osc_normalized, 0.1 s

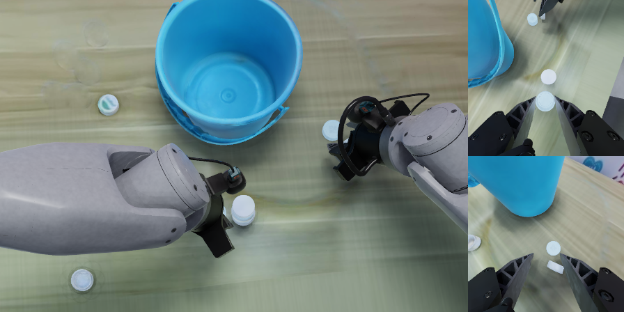R 393 -185 60, 39 33 -86, 64 -77 -1, 44. L 287 23 114, 10 -24 -97, -92 -40 0, 31. Camera 100 15 1097, 26 -3 -97, -12 -99 0

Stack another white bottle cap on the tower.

[0.005, -0.008, -0.003, 0.000, 0.000, 0.000, -0.13, -0.006, -0.019, 0.003, -0.002, 0.003, 0.016, 0.39]
